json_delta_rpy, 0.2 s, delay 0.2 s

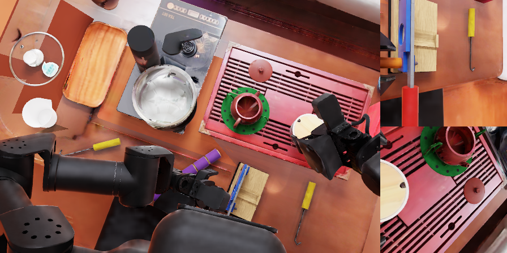R 397 -228 126, 35 35 -87, 71 -71 0, 104. L 156 -40 66, -13 -63 -77, -98 20 0, 34. Camera 156 37 1252, 15 3 -99, 21 -98 0

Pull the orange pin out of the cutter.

{"right": {"grip": 0.98}, "left": {"position": {"x": 0.4, "y": 0.0, "z": 0.0}, "grip": 0.00}}
